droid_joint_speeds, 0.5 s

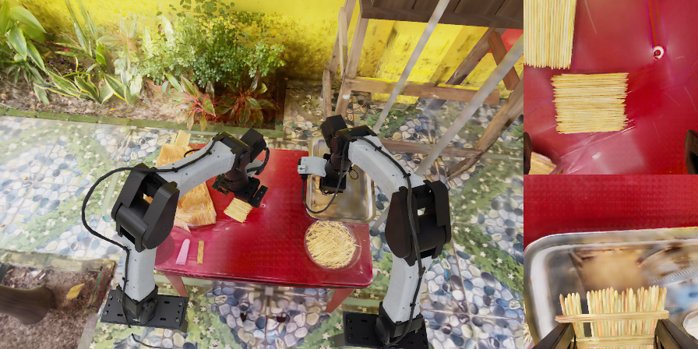R joints 22 117 95 -64 -4 -65, 375 -151 88, 4 9 -100, 100 -6 4, 49. L joints -32 115 88 -62 6 -9, 316 91 73, -3 -10 -99, -39 -91 10, 98. Camera -94 17 919, 50 2 -86, 8 -100 2

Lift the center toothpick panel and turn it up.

[0.00, 0.04, -0.10, 0.14, 0.02, 0.01, 0.54, -0.01, 0.04, -0.10, 0.14, -0.03, 0.00, 0.00]
